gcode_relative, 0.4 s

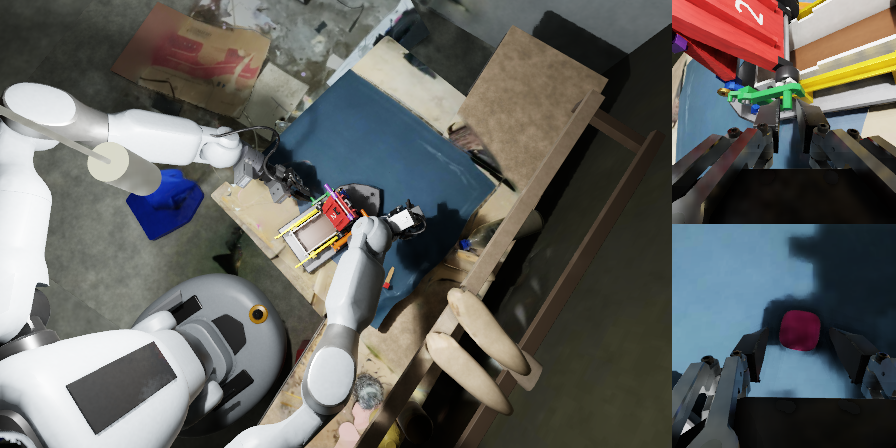R 755 -55 9, 58 -10 -81, -17 -98 0, 60. L 531 176 72, 39 -70 -60, -83 1 -56, 17. Camera 463 -40 1087, 8 11 -99, 81 -59 0

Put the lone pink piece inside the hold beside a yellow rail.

T1 G91 G1 X1.6 Y-0.7 Z-9.2 A0.0 B0.0 C0.0 S59.9
T2 G91 G1 X0.0 Y0.0 Z0.0 A0.0 B0.0 C0.0 S16.9
